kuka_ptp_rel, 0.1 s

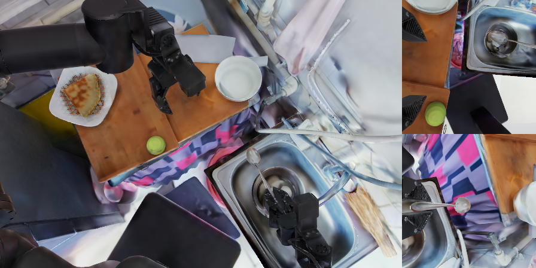R joints 16 -29 10 -144 -1 73 36, 329 -130 74, 40 48 -78, 69 -72 -8, 15. L joints -85 62 -94 -107 18 19 -73, 405 198 165, -17 -30 -94, -92 38 5, 79. Camera 215 28 966, 17 10 -98, 52 -86 0

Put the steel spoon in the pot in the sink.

R: PTP_REL {A1 1.59, A2 0.13, A3 -0.01, A4 0.11, A5 0.86, A6 -0.12, A7 -1.45}
R: GRIP(0.0)
L: PTP_REL {A1 -0.19, A2 0.72, A3 -0.59, A4 -2.64, A5 -1.19, A6 2.40, A7 0.53}
L: GRIP(79.4)
